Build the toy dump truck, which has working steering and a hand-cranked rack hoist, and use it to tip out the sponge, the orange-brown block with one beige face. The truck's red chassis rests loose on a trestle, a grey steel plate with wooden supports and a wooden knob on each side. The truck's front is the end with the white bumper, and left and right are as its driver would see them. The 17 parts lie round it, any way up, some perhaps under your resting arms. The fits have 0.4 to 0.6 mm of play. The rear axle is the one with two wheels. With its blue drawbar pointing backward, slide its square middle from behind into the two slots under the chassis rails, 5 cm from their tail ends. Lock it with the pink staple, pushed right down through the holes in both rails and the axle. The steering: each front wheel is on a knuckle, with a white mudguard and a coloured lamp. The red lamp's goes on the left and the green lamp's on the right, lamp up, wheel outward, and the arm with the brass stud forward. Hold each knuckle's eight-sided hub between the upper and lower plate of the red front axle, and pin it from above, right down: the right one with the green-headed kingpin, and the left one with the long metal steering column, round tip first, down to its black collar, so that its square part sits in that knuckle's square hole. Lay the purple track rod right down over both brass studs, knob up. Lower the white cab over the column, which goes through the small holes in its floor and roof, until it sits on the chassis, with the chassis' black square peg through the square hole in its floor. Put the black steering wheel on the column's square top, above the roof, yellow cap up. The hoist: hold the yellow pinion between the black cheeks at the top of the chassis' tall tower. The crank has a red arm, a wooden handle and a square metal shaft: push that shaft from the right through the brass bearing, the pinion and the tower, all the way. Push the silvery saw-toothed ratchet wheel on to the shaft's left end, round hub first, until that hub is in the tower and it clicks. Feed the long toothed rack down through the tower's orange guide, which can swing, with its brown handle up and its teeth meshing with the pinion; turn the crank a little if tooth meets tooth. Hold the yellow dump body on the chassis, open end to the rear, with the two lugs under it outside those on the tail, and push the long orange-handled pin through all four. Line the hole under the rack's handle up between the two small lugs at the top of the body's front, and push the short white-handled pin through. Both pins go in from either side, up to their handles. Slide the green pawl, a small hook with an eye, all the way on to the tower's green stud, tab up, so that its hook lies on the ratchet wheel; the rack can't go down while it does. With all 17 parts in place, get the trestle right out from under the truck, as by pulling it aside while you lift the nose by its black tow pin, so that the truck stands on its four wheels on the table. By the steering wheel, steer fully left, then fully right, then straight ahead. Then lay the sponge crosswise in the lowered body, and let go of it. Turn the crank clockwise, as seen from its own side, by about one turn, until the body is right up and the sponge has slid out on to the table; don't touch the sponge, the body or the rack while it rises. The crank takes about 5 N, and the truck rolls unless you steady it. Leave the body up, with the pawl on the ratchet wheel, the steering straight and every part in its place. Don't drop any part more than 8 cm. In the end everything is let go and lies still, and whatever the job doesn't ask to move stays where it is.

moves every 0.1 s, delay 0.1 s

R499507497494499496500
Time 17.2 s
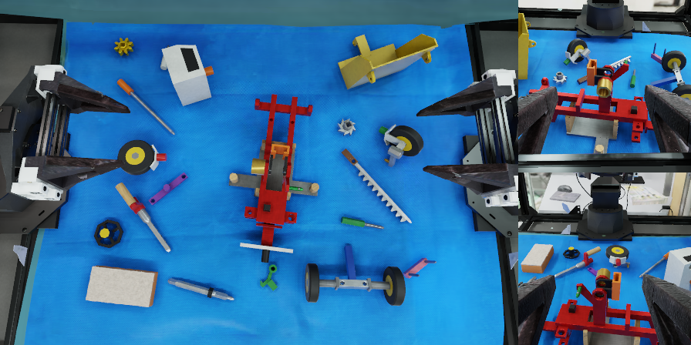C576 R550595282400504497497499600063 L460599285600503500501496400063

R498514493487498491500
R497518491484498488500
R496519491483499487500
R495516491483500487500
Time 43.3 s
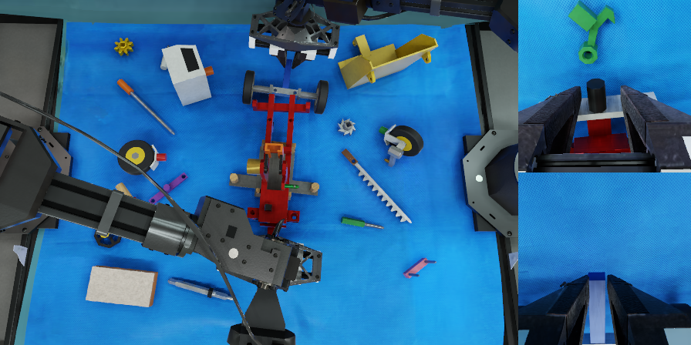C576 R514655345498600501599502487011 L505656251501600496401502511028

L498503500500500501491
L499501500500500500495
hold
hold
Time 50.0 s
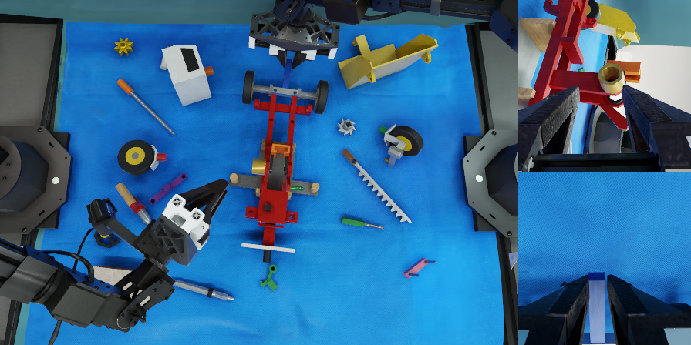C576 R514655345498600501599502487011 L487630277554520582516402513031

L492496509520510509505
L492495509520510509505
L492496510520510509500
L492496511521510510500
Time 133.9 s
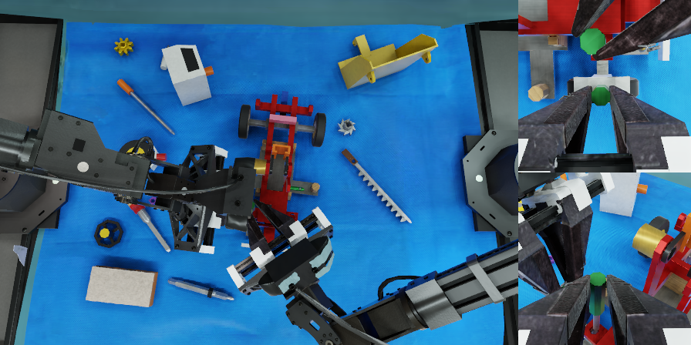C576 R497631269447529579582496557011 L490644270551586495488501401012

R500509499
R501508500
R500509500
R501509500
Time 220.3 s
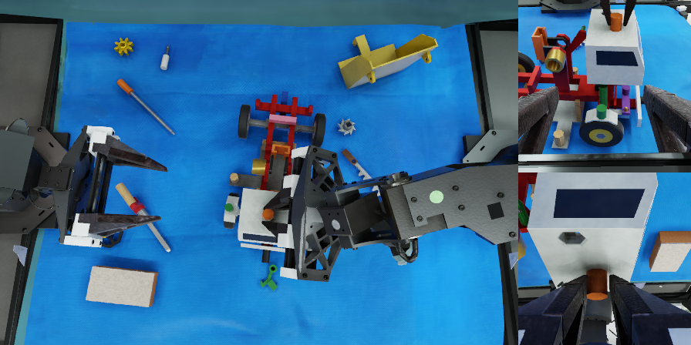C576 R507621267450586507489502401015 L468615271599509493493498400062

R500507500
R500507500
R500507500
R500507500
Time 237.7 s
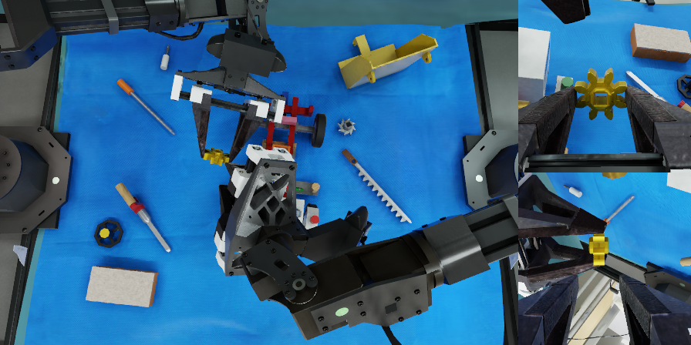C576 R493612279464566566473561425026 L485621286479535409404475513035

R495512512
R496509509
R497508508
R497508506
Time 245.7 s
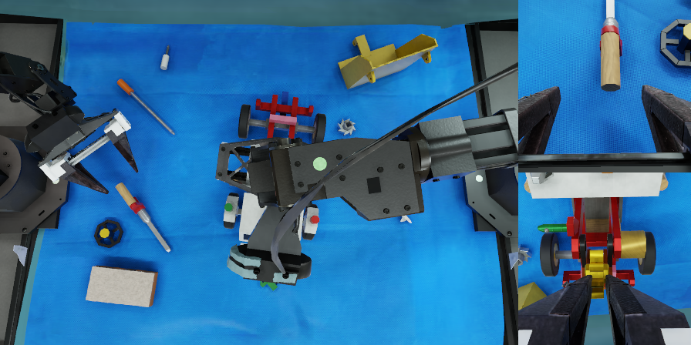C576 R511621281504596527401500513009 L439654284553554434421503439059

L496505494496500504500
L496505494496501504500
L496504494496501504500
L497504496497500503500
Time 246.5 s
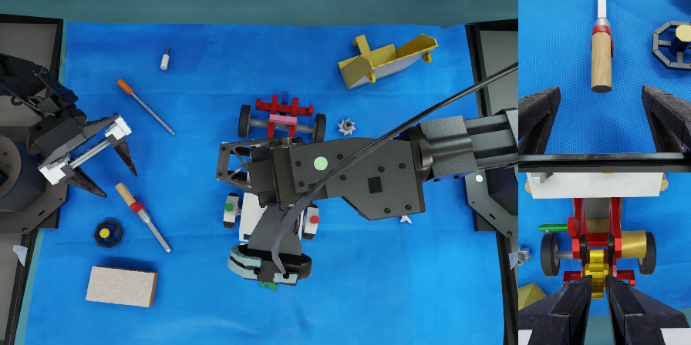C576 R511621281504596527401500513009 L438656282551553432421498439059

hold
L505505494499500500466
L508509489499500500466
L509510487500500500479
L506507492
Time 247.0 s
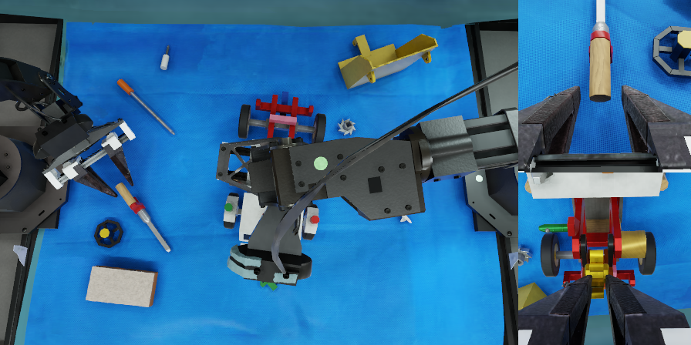C576 R511621281504596527401500513009 L440658280551553432421497439028

L506506494
L506505495
L505505493
L505505494
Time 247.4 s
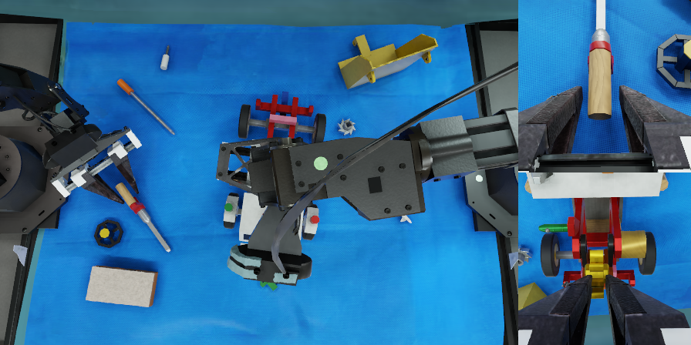C576 R511621281504596527401500513009 L442660277551553432421497438026

L504505495
L504504495
L504504495
L503503497
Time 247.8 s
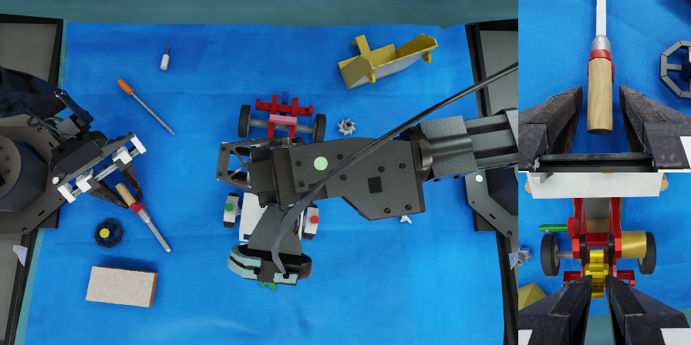C576 R511621281504596527401500513009 L443661275551553432421497438026

L501501499
hold
hold
hold
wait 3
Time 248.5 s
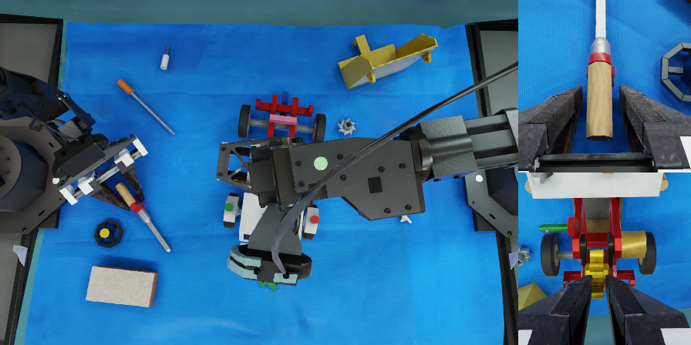C576 R511621281504596527401500513009 L444662275551553432421497438026

hold
hold
hold
L501500500500500499473
L501500500500500499473
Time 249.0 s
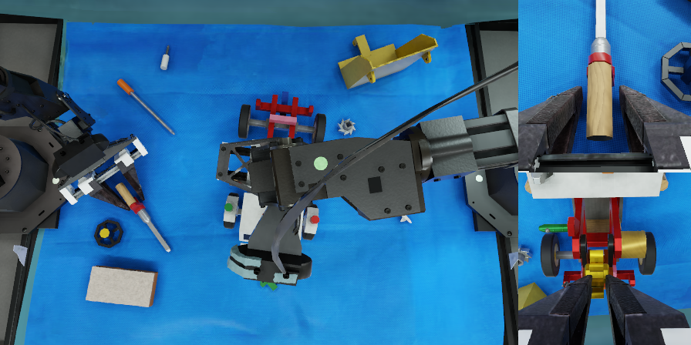C576 R511621281504596527401500513009 L444662275551553432421497439022

L501500500500500500482
L500500499500500501482
L499500499500500501482
hold
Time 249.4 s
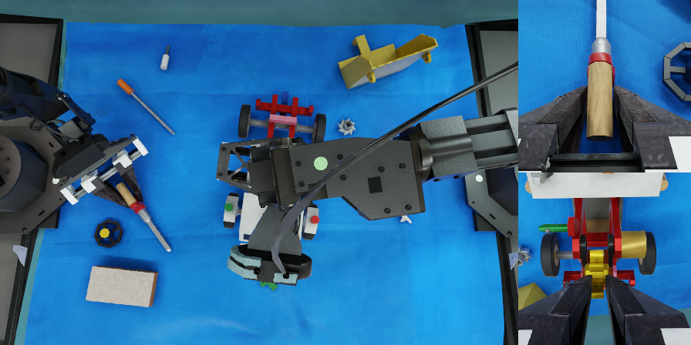C576 R511621281504596527401500513009 L444662275551553432421498438018

hold
hold
hold
hold
hold
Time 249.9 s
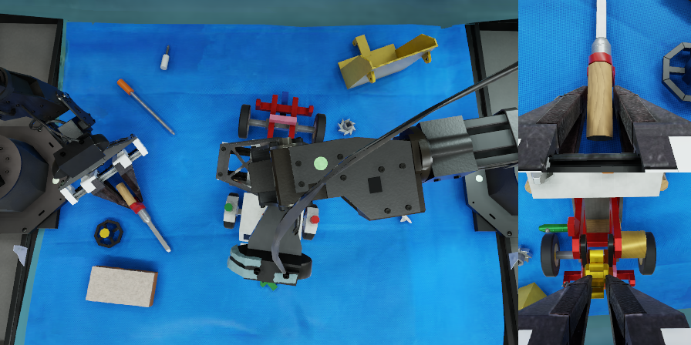C576 R511621281504596527401500513009 L444662275551553432421498439018

hold
L500500500500500500514
L500500500500500500508
L500500500500500499506
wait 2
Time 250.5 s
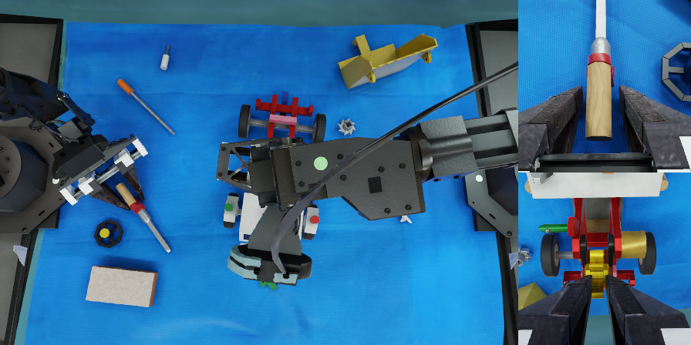C576 R511621281504596527401500513009 L444662275551553432421498439026

hold
hold
hold
L494494508500500501514
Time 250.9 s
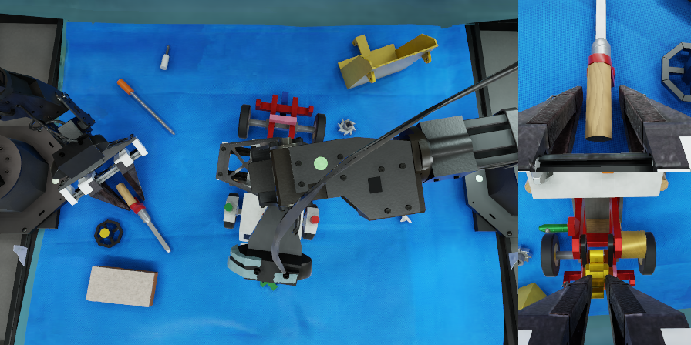C576 R511621281504596527401500513009 L444662275551553432421499439026

L489488515500500501514
L486483522500499500508
L486482524
L491488517
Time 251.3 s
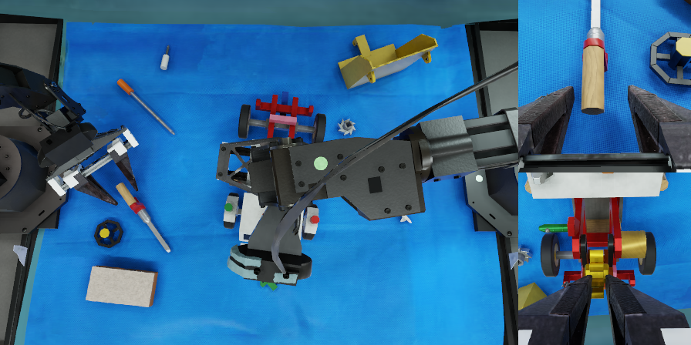C576 R511621281504596527401500513009 L439658278550553431421497439039

L497494510
L501498505
L502499504
L503499505
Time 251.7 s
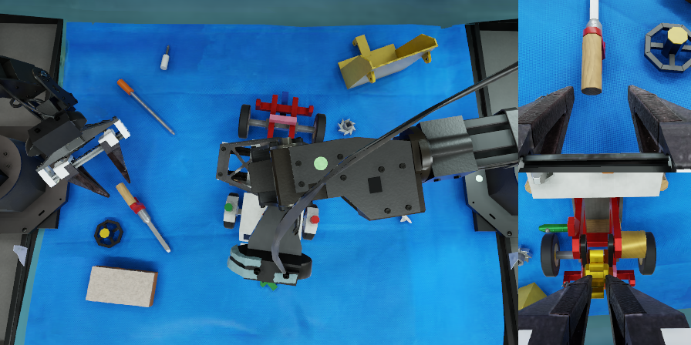C576 R511621281504596527401500513009 L437656281550552431420497440039

L503499505
L502499504
L501499502
hold
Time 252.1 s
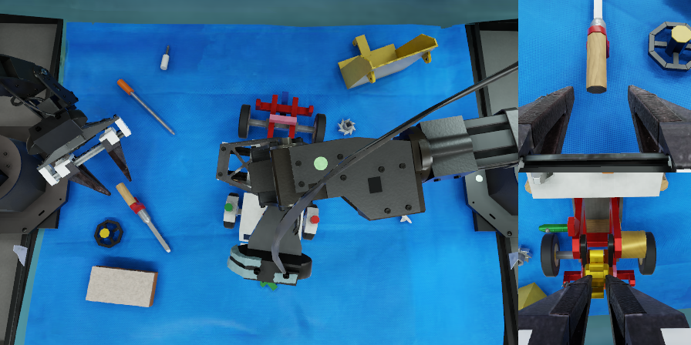C576 R511621281504596527401500513009 L438656282550553432420498439039

hold
hold
L505505495500500500486
L508510491500500500486
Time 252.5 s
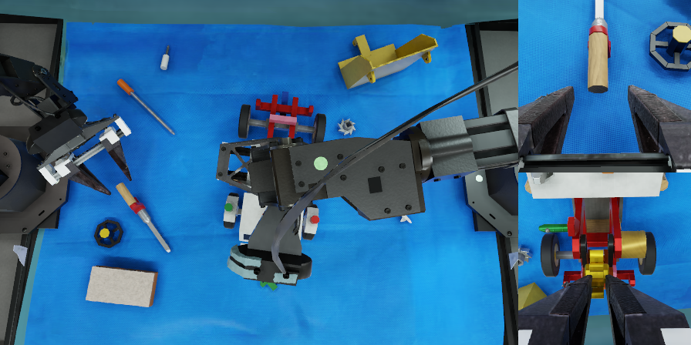C576 R511621281504596527401500513009 L438656282551553432421498439036

L508512488500501500492
L506511487
L504509488
L502508488
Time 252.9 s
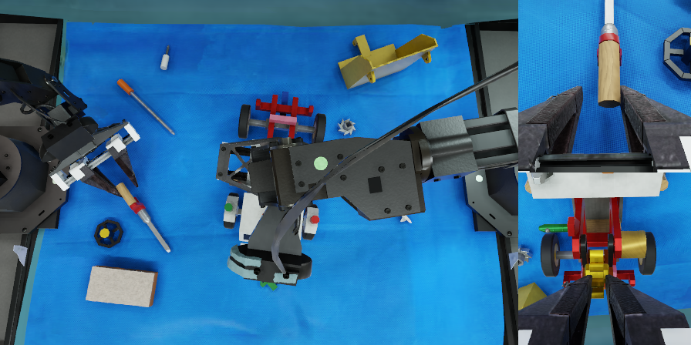C576 R511621281504596527401500513009 L442659280552553433421499438026

L501508488
L500507489
L499507489
L499507489
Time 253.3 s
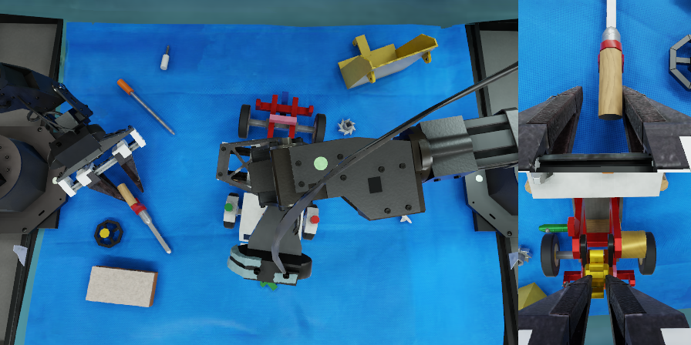C576 R511621281504596527401500513009 L444660278552553433422499438026

L498505491
L497504492
L496503494
L495503494
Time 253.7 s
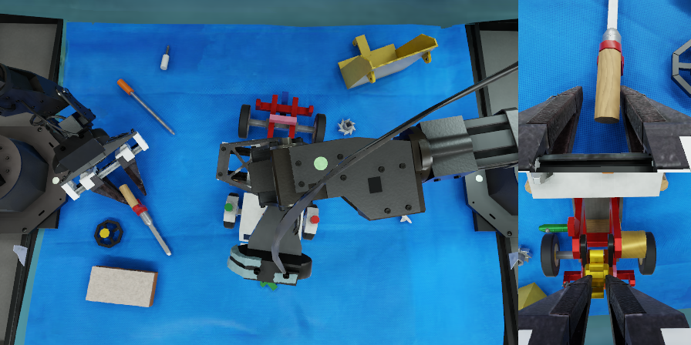C576 R511621281504596527401500513009 L445661277553553433422499438026

L495502494
L495502494
L496502496
L498501497
hold
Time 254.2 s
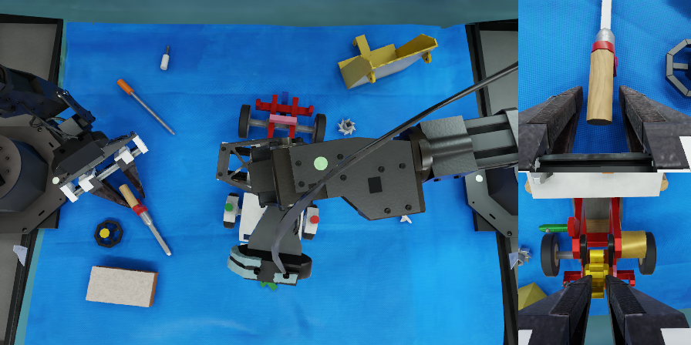C576 R511621281504596527401500513009 L444662276551553432421499439026

hold
hold
hold
hold
L499500500500500500474
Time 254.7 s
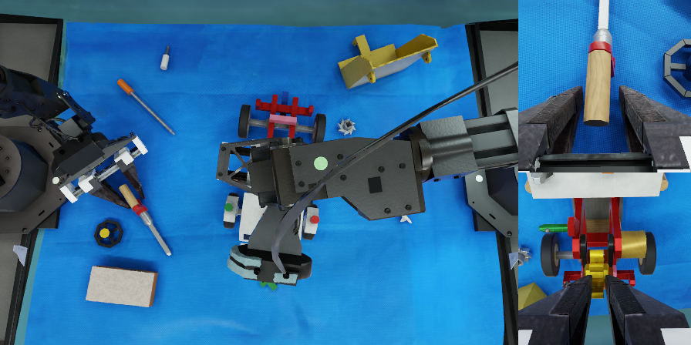C576 R511621281504596527401500513009 L444662275551553432421498439026

L500500501500500500474
L500500501500500500487
L500500500500500500487
L500500500500500500487
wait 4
L500490500
L500480500
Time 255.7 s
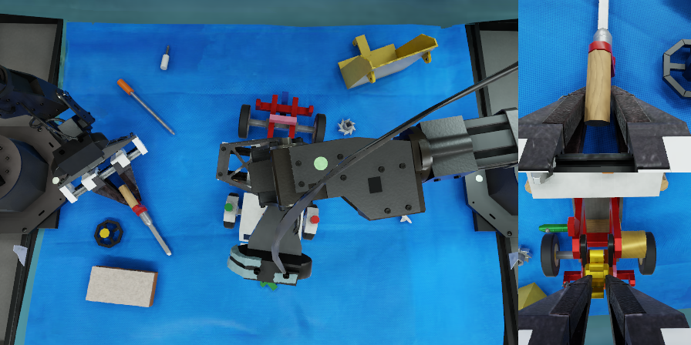C576 R511621281504596527401500513009 L443662275551553432421498439013

L500473500
L500471500
L501481501
L502490501
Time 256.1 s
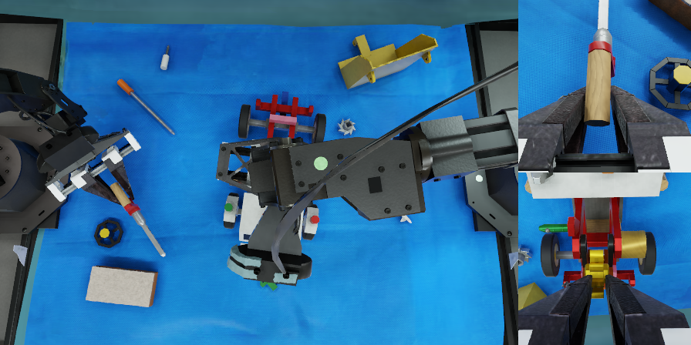C576 R511621281504596527401500513009 L443654275550553432421497439013

L504496502
L504497503
L504497503
L504497503
L504498502
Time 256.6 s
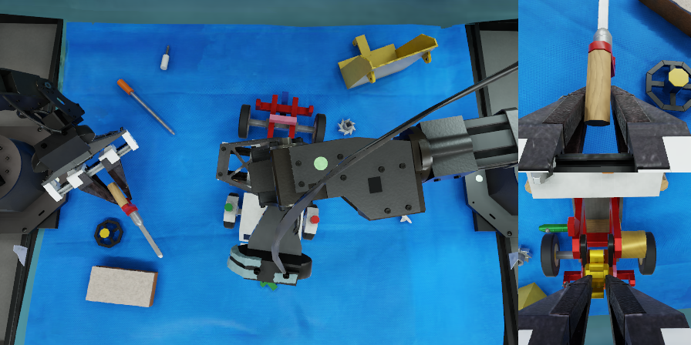C576 R511621281504596527401500513009 L442652275550553432420497440013

L503498502
L502499501
hold
hold
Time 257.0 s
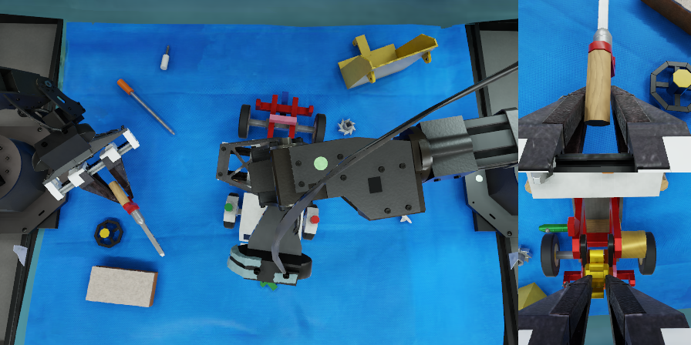C576 R511621281504596527401500513009 L443652275551553432421498439013

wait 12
R500500500495500501491 L504491489502503498490
R500501500490500501491 L508482478504506496490
R500501502487500501491 L509477468505508495490
R501500504491500501491 L507484478504506496490
R501500502490500501491 L511482483500499497490
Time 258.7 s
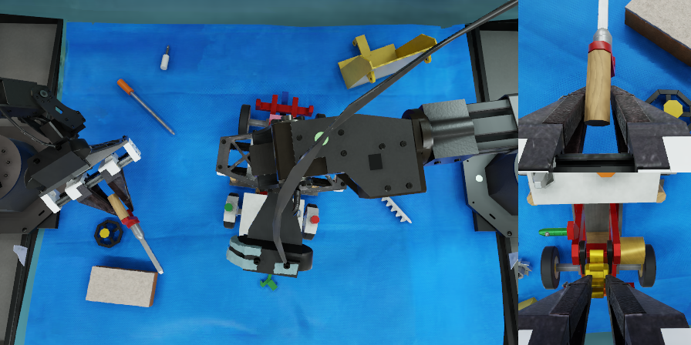C576 R510621281503599517401500514009 L446646268548553431417503445013

R501501500487499501491 L516476484497493499490
R501501499487499501491 L517475483496493499490
R501501502485501502491 L516478492495489501490
R501500500482500502491 L517481502493484503490
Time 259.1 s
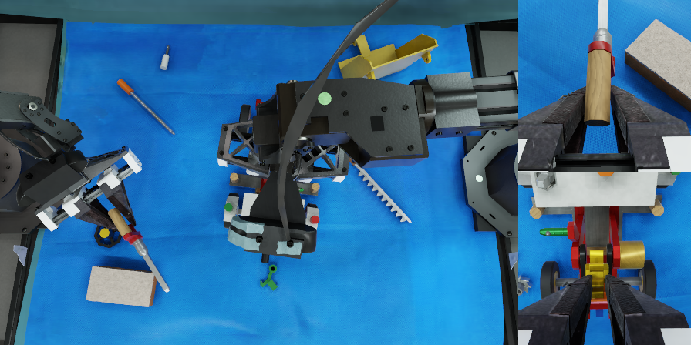C576 R510621282501600503401501513009 L450639262553551432420501439013

R500500501487500501491 L518482509492481503490
R501500501493500500491 L518483510491481503490
L517484511490481503490
R501501497 L517485512489482504490
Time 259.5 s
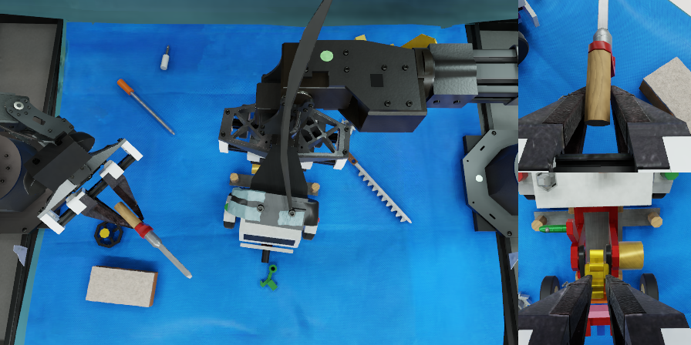C576 R510621283500599490401501514009 L455634264565547440436490424013

R501501497 L516489518490481504490
R501500497 L515492524491480504490
L514495532492479503490
L513498537492478504490
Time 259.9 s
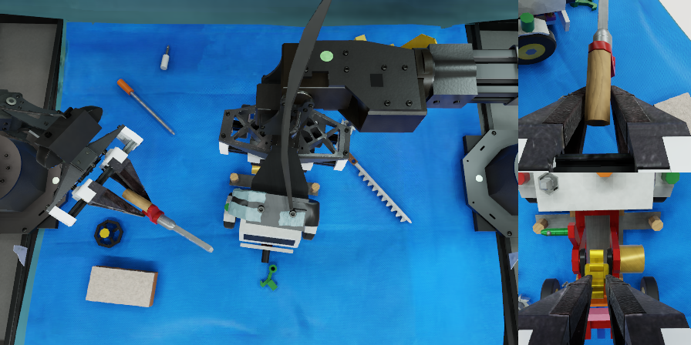C576 R510621282500599489401502513009 L459630269574543449455476414013

L511500538493479504490
L508503535494482504490
L506503530496485503490
L504504519497491502490
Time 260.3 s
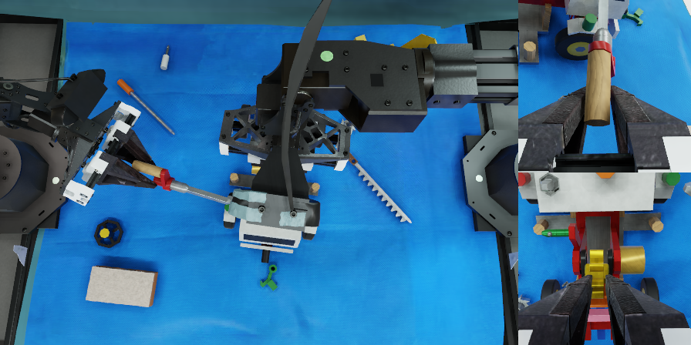C576 R510621282500599489401502513009 L462630279582543463476467409013

L504504516498493502490
L504505515498494503490
L505504516499493502490
L505502515499494501490
